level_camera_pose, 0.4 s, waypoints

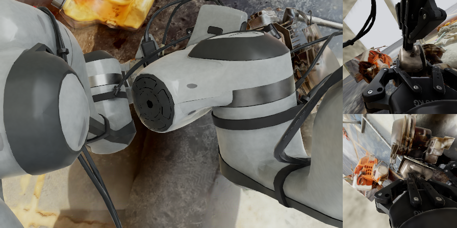R -34 675 366, 32 76 57, -83 52 -21, 8. L -65 717 378, 99 -1 15, 13 55 -83, 64. Camera 855, -26 90 34, 96 28 0
R491669341532576557417552479008 L484679345599499515513555417064

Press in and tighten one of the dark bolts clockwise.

R491668341532576557417552479020 L484680344599500515513555417024
